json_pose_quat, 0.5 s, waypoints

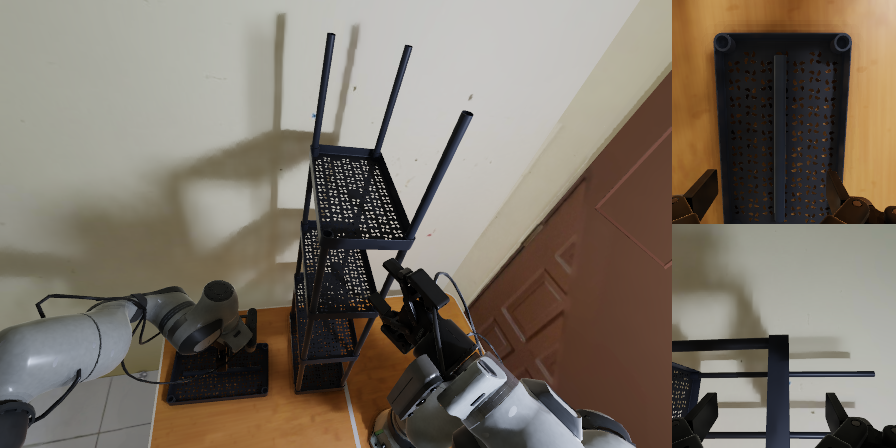R 105 -237 768, 95 30 0, 0 0 100, 88. L 339 14 137, 0 1 -100, -98 18 0, 88. Camera -152 2 1174, 65 -35 -67, -32 -93 17
{"right": {"position": [0.105, -0.237, 0.768], "rotation": [0.419, 0.418, 0.570, 0.571], "gripper": 0.088}, "left": {"position": [0.339, 0.014, 0.137], "rotation": [0.002, -0.639, 0.769, 0.004], "gripper": 0.088}}

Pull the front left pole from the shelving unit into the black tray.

{"left": {"position": [0.339, 0.013, 0.135], "rotation": [-0.002, -0.638, 0.770, 0.004]}}
